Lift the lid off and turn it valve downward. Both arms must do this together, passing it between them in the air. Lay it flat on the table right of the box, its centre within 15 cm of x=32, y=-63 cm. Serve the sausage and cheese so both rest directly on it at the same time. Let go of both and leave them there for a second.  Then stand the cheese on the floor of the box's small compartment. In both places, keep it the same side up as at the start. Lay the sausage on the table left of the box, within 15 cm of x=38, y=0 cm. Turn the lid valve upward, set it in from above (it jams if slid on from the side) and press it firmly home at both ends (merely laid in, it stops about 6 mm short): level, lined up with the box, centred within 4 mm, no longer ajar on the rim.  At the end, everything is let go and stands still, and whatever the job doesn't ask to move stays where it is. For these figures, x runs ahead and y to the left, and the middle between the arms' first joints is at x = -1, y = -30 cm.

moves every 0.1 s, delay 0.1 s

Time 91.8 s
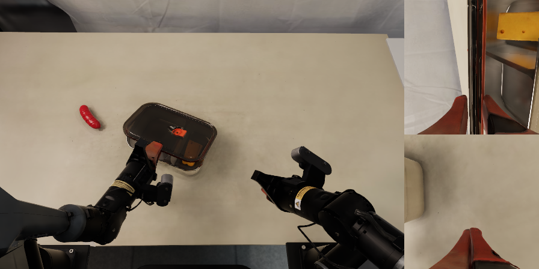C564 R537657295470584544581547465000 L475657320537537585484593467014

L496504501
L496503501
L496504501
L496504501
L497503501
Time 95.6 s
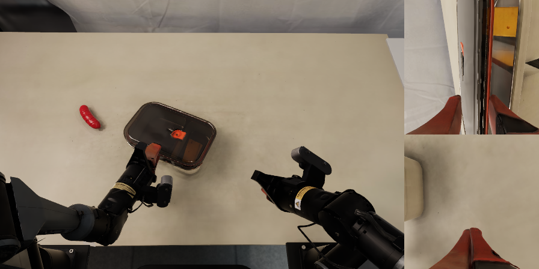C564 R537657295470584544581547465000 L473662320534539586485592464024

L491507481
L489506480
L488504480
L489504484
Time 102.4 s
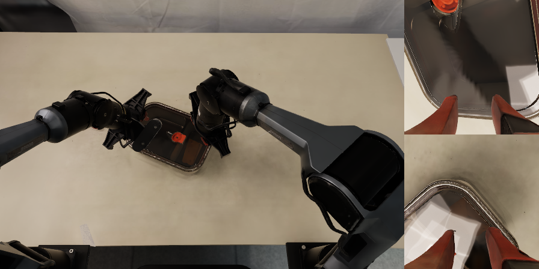C564 R505656328491599512542515410038 L460661339519591538441541431037

R574480506507521503540 L440456502506485500540
R574482503509522503540 L433460496505483501540
R572484498511522503526 L429465488505482502527
R572486493511522503511 L428468481504481502512
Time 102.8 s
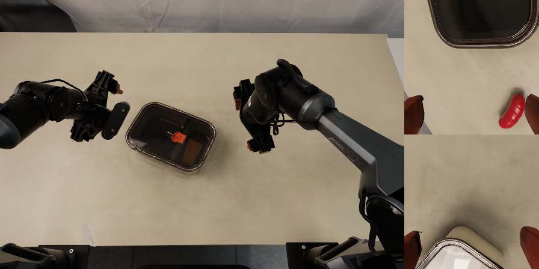C564 R530649330493598521520522404096 L442646340513587548455548425095

R568490487511522502500 L429471474505480502500
R564493483511522502500 L431473468505480503500
R548496485509517501500 L437476463505480503500
R534497488508513501500 L441479460504480504500
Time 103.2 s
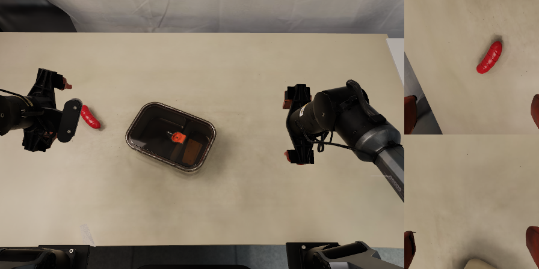C564 R553646325497595532495532405102 L419635332500583556473554420102

R517498495505507500500 L456485466502484503500
R508498499503503500500 L468490473501488503500
R502498502 L482496484500494502500
R501499503 L490499492499497502500
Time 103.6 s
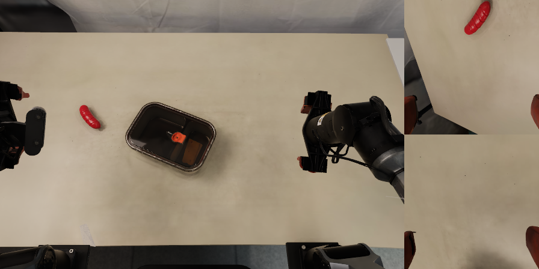C564 R559646322500593536488536407102 L406630322488580559486557419102

R500499503 L495500496
R500499502 L496501497
R500499502 L496501498
L497500498
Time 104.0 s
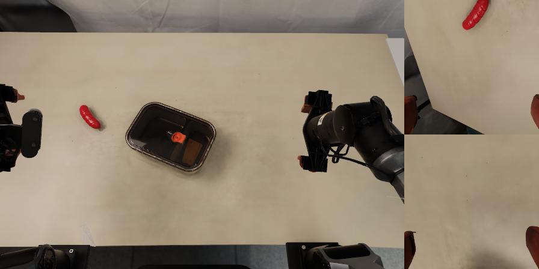C564 R559646323500593537488537408102 L405629321487580559486557419102

L497500498
L498500499
hold
hold
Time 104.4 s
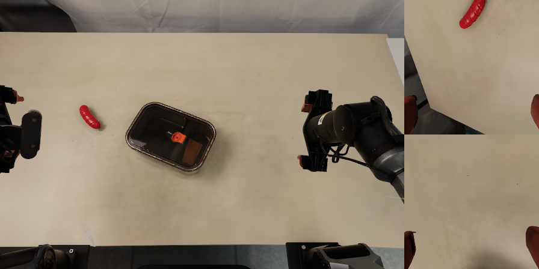C564 R559646323500593537487537408102 L404630321486581558486556418102

hold
hold
hold
hold
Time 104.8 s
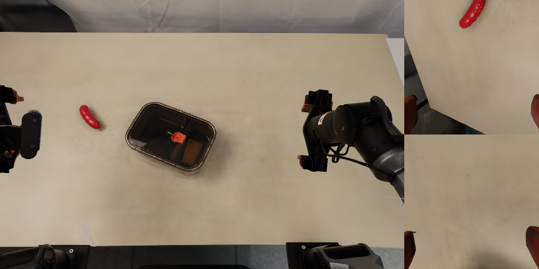C564 R559646323500593537487537408102 L404630321486581558486556418102

hold
hold
hold
hold
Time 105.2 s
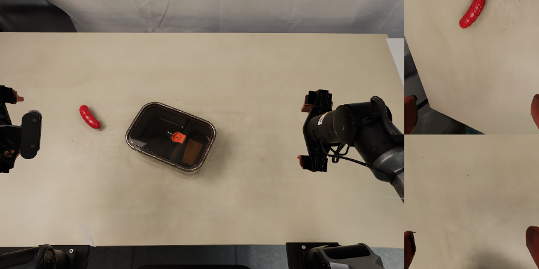C564 R559646323500593537487537408102 L404630321486581558486556418102

hold
hold
hold
hold
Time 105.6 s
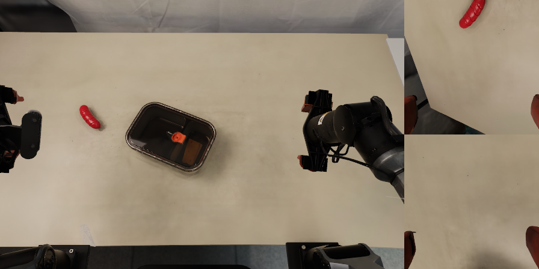C564 R559646323500593537487537408102 L404630321486581558486556418102

done
